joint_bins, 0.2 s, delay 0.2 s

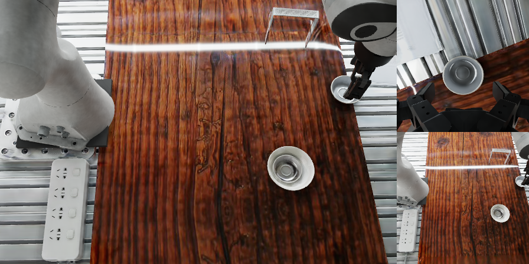R joints 4 32 1 -112 -1 144 -20, 616 49 67, 0 0 -100, -33 -94 0, 85. Camera 271 -370 800, -1 37 -93, 100 -1 -1

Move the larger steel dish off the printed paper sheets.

128 130 128 129 127 129 126 255
